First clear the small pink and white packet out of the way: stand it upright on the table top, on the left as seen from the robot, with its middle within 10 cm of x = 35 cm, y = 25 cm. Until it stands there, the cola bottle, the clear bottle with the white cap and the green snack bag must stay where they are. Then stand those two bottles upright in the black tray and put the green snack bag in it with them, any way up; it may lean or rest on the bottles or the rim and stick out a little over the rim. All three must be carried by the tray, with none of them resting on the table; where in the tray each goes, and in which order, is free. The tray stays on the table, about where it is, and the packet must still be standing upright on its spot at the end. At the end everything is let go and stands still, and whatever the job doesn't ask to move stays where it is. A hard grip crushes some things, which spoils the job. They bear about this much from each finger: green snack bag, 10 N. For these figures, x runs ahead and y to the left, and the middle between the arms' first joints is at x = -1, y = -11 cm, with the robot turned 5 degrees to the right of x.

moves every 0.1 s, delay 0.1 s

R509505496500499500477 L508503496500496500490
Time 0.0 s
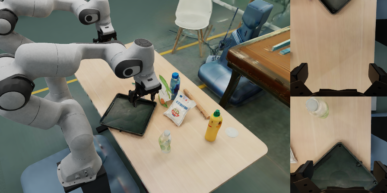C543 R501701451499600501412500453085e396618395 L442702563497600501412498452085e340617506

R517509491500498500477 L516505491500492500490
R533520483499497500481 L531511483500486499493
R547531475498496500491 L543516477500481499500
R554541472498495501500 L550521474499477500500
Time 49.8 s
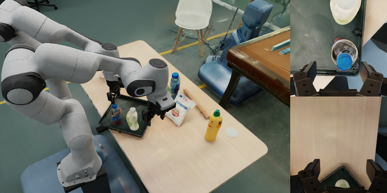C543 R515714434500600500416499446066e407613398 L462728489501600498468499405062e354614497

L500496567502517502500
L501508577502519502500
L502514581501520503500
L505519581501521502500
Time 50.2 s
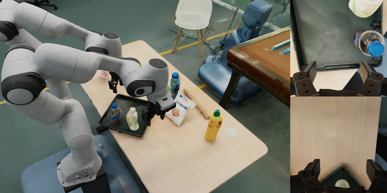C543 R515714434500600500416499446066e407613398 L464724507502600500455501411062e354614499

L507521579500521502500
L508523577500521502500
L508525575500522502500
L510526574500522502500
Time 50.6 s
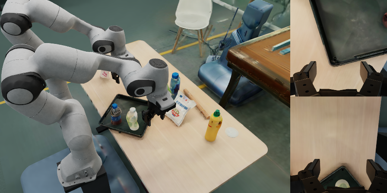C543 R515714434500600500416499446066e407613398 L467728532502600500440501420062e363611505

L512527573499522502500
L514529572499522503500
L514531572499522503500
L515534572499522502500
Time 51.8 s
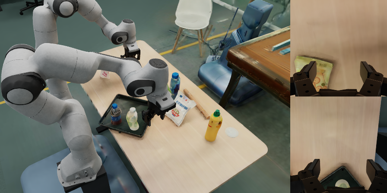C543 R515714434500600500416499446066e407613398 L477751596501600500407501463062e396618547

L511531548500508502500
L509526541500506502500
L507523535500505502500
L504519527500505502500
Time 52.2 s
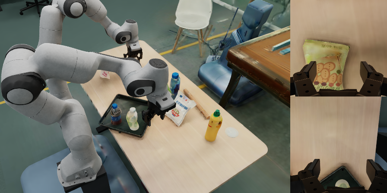C543 R515714434500600500416499446066e407613398 L481758610502600499406501467062e402624557

L502515521501504502500
L499511513501504503500
L497508507501504503500
L496506503501504503500
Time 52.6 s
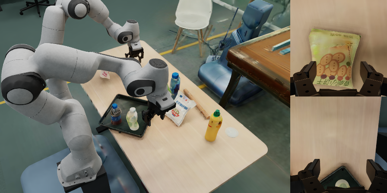C543 R515714434500600500416499446066e407613398 L483761616502600499406502467062e404628562

L495505502500504503500
L494505501500504503500
L494506501500504503500
L493506501500504503500
L493506501500504503500
L493505501500504503500
L494505501500504503500
L494505501500504503500
L494505500500504503500
L494506500500504503500
L493506500500504503500
L493506500500504503500
L493505500500504503500
L494505500500504503500
L494505500500504503500
L494505500500504503500
L494505500500504503500
L494505500500504503500
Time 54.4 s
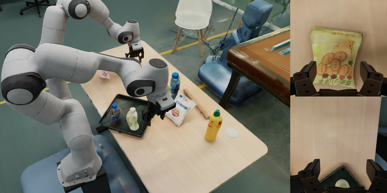C543 R515714434500600500416499446066e407613398 L483761617502600499405502468062e405629562

L494505500500504503500
L495504501501502503500
L498502501
hold
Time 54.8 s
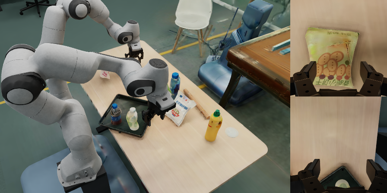C543 R515714434500600500416499446066e407613398 L482762617500600499404500471062e405629563

hold
hold
hold
L502506498500500500500
L503513497500501500500
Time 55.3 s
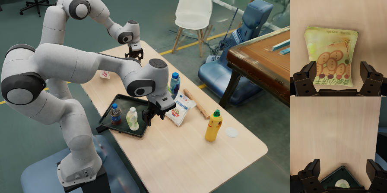C543 R515714434500600500416499446066e407613398 L482763617500600500404500471062e405629563

L504518497
L505521498
L505520500
L505519502
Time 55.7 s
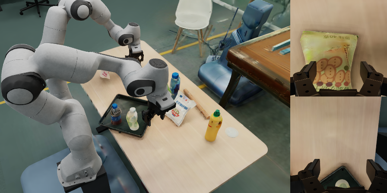C543 R515714434500600500416499446066e407613398 L482767615498600499404498473062e407631564

L505515502
L504512503
L505507499502494498500
L505504495502489498500
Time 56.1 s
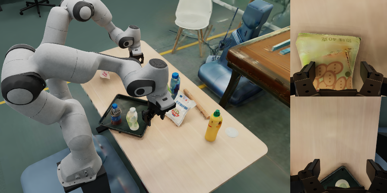C543 R515714434500600500416499446066e407613398 L482771615498600498404498473062e409633565

L506503489502480498500
L506503483501474498500
L505503476501467498500
L504502471500462498500
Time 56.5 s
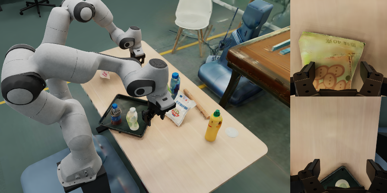C543 R515714434500600500416499446066e407613398 L484772614498600500410498456062e411633564

L501501468500459498500
L499500467500458498500
L497500467500457498500
L496500468500457498500
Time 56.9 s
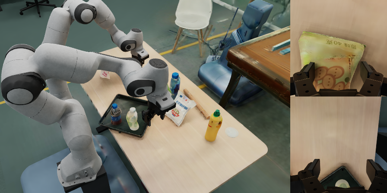C543 R515714434500600500416499446066e407613398 L486772607498600500433499426062e414632559

L496500469500457498500
L495500469500457498500
L495500470500457499500
L494500470500456499500
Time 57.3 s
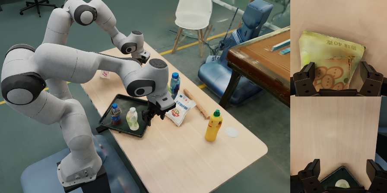C543 R515714434500600500416499446066e407613398 L488772600498600500469500405062e416631554

L494500471500456498500
L493500471500456498500
L492500472500457498500
L491500472500457498500
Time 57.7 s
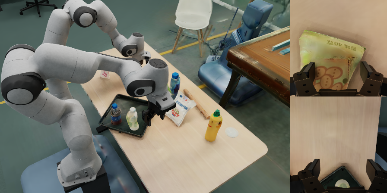C543 R515714434500600500416499446066e407613398 L488772593498600500511500401062e417630548

L491500472500457498500
L490500472500456498500
L490500472500456498500
L489500472500456498500
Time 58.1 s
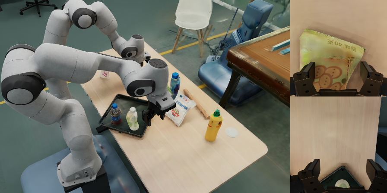C543 R515714434500600500416499446066e407613398 L488772586498600500550501413062e418628543

L489500473500457498500
L488500473500457498500
L487500473500456498500
L487500473500456498500
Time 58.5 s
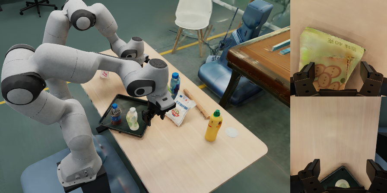C543 R515714434500600500416499446066e407613398 L488772580499600501581501441062e419627538

L486500472500456498500
L486500472500457498500
L486500471499458498500
L485500471499458498500
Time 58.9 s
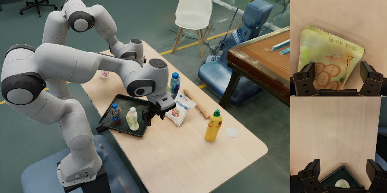C543 R515714434500600500416499446066e407613398 L487772573499600501598502479062e419626533

L486500470500466498500e492492479
L486500469500473499500e492492480
L487500470500480499500
L488500472500484498500
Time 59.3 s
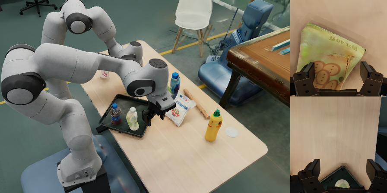C543 R515714434500600500416499446066e407613398 L485772565498600500599502510062e418625528

L489500478500487498500
L489500483500489498500
L489497489500491498500
L490495493499493498500
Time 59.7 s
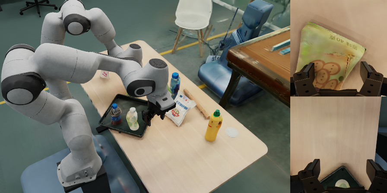C543 R515714434500600500416499446066e407613398 L485772559498600501598502520062e417624524

L490485495499495498500
L491475496499496498500
L491473497495508495500
L491473496491521492500
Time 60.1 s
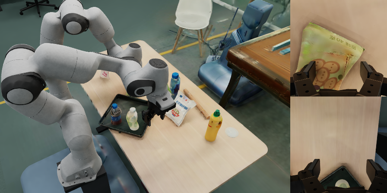C543 R515714434500600500416499446066e407613398 L485769559499600501598501521062e415623524

L489478499488532490500
L488482501485538488500
L488485503484542487500
L490487504484544486500
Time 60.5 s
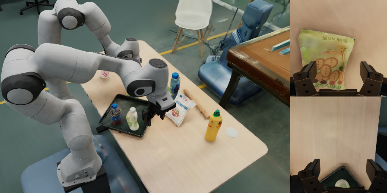C543 R515714434500600500416499446066e407613398 L485764560506599490599493491062e410620529

L493488505484544486500
L497490506485544485500
L499492506485544485500
L501495507485544485500
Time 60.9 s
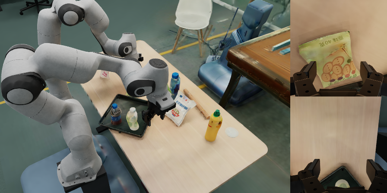C543 R515714434500600500416499446066e407613398 L482761562508595471583478450062e408619535

L502498508484544485500
L503501509484544486500
L504503509484544486500
L503505510485544486500
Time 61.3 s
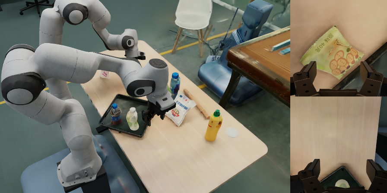C543 R515714434500600500416499446066e407613398 L481759565503589454549459423062e410622541

L503505511485544486500
L502505512485544486500
L503504513485543487500
L503504513485543487500
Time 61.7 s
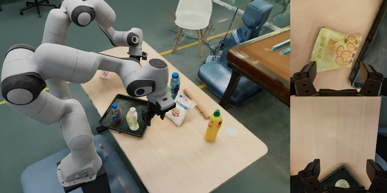C543 R515714434500600500416499446066e407613398 L481759567490582443505443418062e415628547

L504504509489530491500
L505504506492517494500
L504503502495507496500
L502501501497503497500
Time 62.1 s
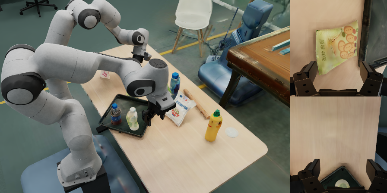C543 R515714434500600500416499446066e407613398 L481760570478577441478437426062e420634552

L500499500497502498500
L500498500498501498500
hold
hold
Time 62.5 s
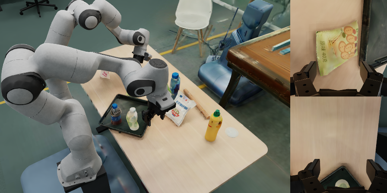C543 R515714434500600500416499446066e407613398 L482760570478577440476436427062e421635552

hold
hold
hold
hold
hold
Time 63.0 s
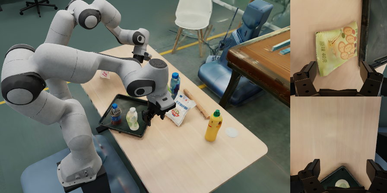C543 R515714434500600500416499446066e407613398 L482760570479577440475436427062e420635553

hold
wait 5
L502506500
L505513499
L506518499
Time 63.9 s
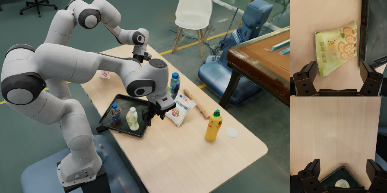C543 R515714434500600500416499446066e407613398 L482760570479576439475435428062e420635554

L509522500
L510523501
L510522502
L509519502
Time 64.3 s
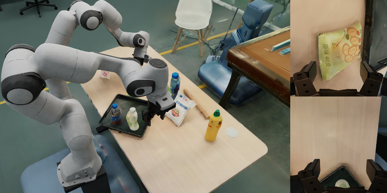C543 R515714434500600500416499446066e407613398 L482765569477576439475435428062e422637555

L508516501
L506512498
L505509494
L504506490
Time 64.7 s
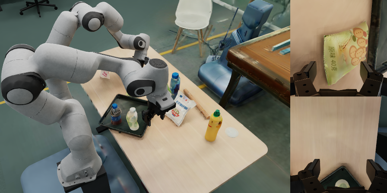C543 R515714434500600500416499446066e407613398 L482768569477576439475435428062e424639555

L501505486
L499504483
L497503480
L497500479
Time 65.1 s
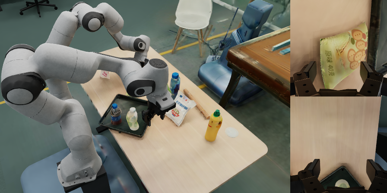C543 R515714434500600500416499446066e407613398 L482770566476575439475434429062e424639555

L497498478501498498500
L496496478501498498500
L496496478501497498500
L495494479502497498500
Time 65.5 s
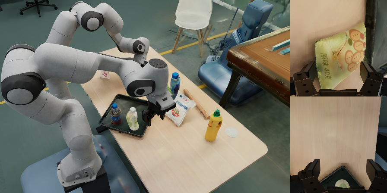C543 R515714434500600500416499446066e407613398 L480771561476575439474434429062e424638553

L494492478501497498500
L494489477501497499500
L494487478501497499500
L495485480502497499500
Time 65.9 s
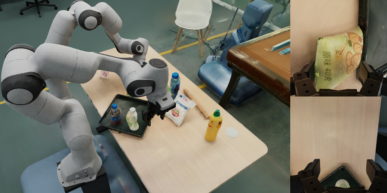C543 R515714434500600500416499446066e407613398 L479769556476575439473434430062e422635551

L496484481502496499500
L497483483502496499500
L498482484502496499500
L498484486502496499500
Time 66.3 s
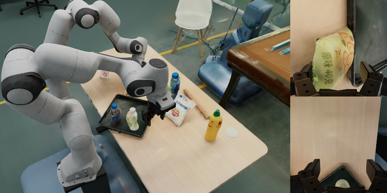C543 R515714434500600500416499446066e407613398 L477765552476575439472434430062e419631549

L499485487502496500500
L499489489501496500500
L500493491501496500500
L500496493501496500500
